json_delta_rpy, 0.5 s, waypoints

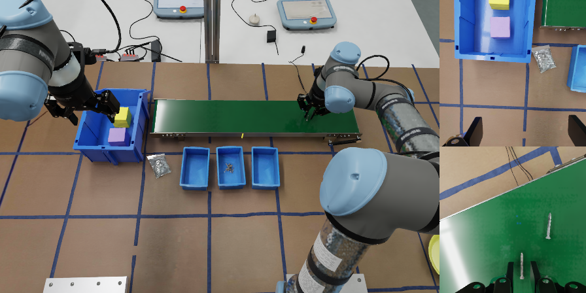R 671 -385 24, 0 0 -100, -38 -93 0, 20. L 461 277 306, 1 -1 -100, 6 -100 1, 88. Camera 77 -17 915, 46 -3 -89, -1 -100 2

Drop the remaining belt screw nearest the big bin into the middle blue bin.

{"right": {"position": {"x": 0.2, "y": -0.1, "z": -6.0}, "rotation": {"roll": 0.0, "pitch": 0.1, "yaw": 0.1}, "grip": 0.15}}
